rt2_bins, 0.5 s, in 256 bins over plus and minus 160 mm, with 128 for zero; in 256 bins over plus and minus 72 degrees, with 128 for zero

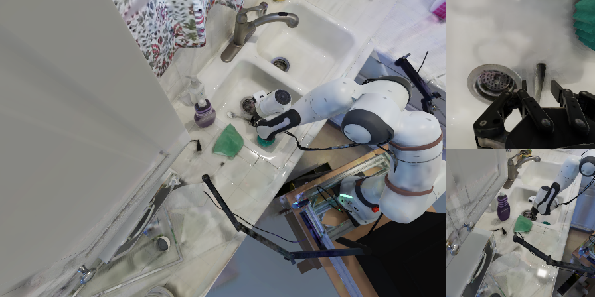R 562 226 -180, 18 18 -97, -72 69 0, 48. Camera 280 555 977, 17 -10 -98, -46 -89 1

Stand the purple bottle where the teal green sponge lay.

0 128 128 128 128 128 128 115
